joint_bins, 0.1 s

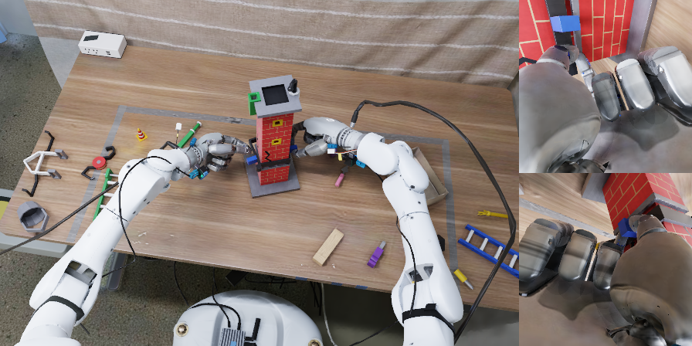R joints -14 -32 -36 -58 -14 27 36, 646 -79 130, -15 51 -85, -96 -27 1, 9, tips -43 -153 230, -44 -169 230, -20 -142 135, 1 -143 131, 21 -149 124. L joints 31 28 27 -93 -32 49 -8, 634 32 123, -4 -95 -30, 60 22 -77, 0, tips -57 161 213, -58 167 214, -32 149 122, -11 151 120, 9 156 112. Camera 32 -62 1116, 47 6 -88, 12 -99 0

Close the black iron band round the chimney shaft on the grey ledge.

128 128 128 128 128 128 128 0 128 128 128 128 128 128 128 128 128 128 128 128 128 128 128 124 128 131 132 129 127 123 0 128 128 128 128 128 128 128 128 128 128 128 128 128 128 128
